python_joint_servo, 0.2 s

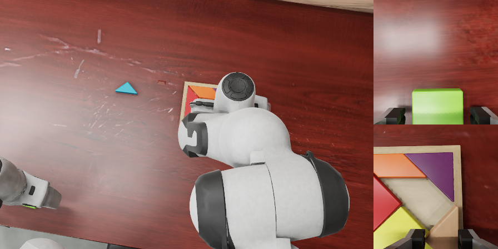R joints 18 31 -4 -128 3 165 53, 538 -90 42, 10 1 -99, 7 -100 0, 32. L joints 75 22 -20 -160 90 173 13, 235 387 18, -1 0 -100, -6 -100 0, 64. Camera 91 -64 1226, 33 6 -94, 19 -98 0
right.servo_j([0.318, 0.549, -0.064, -2.241, 0.061, 2.887, 0.922])
right.gripper.move(0.032)
left.servo_j([1.302, 0.383, -0.352, -2.785, 1.578, 3.012, 0.235])
left.gripper.move(0.064)

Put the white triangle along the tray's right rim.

right.servo_j([0.311, 0.563, -0.057, -2.219, 0.062, 2.862, 0.914])
right.gripper.move(0.027)
left.gripper.move(0.065)
